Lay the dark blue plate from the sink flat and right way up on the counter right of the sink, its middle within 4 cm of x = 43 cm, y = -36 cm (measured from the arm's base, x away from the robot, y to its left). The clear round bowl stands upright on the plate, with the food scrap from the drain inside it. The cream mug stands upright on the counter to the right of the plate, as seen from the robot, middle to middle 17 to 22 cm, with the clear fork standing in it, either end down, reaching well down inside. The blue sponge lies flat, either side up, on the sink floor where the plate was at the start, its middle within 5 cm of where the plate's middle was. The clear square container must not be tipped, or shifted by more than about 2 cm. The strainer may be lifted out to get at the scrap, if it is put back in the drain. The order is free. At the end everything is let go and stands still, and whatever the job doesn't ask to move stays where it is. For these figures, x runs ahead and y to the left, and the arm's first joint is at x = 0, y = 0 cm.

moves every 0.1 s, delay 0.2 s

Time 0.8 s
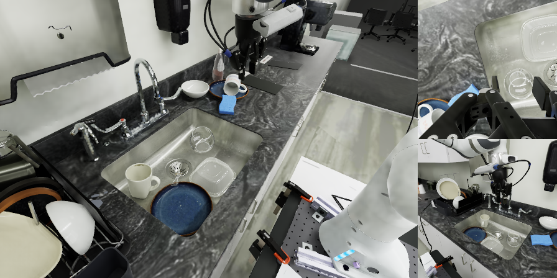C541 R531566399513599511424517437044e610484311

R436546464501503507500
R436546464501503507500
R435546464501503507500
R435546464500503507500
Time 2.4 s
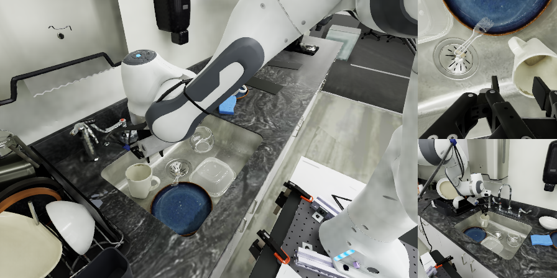C541 R460625367494599513420502440044e564500332

R494500505
R497498504
R499498504
R499499503
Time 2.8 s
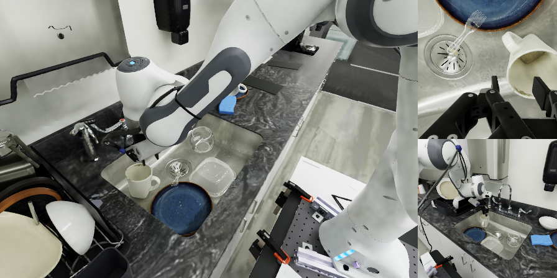C541 R457628368493599512420502441044e560504334

R500499503
R500499503
R500499503
R500499504
R500499504
R501500503
R501500502
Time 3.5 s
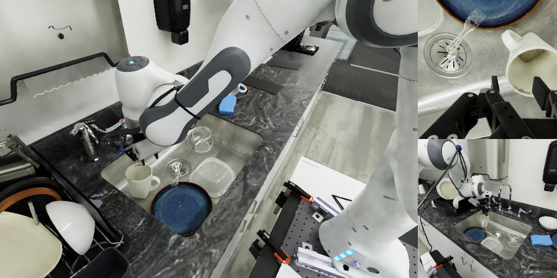C541 R456628368493599513419502441044e560504334

hold
hold
hold
hold
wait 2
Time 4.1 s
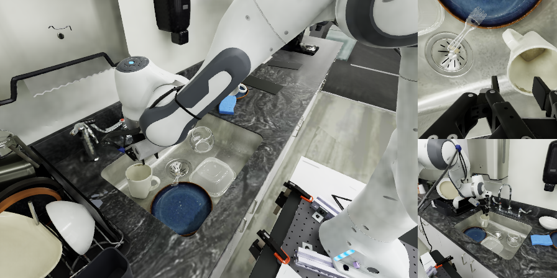C541 R456628368493599514419503441044e560504334

hold
R500506501500502500500
R499513502500503500500
R497526504500505500500
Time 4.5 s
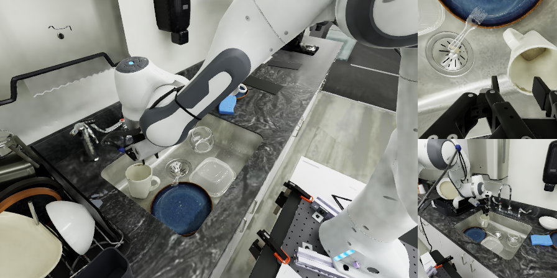C541 R456628369493599514419503442044e559504334

R495534505500506500500
R493534504500505501500
R492532504499503502500
R492527504
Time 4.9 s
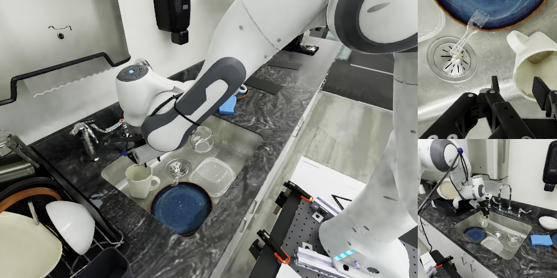C541 R457634369496599515416504446044e557506334

R493522504
R494517504
R494513502
R494511502
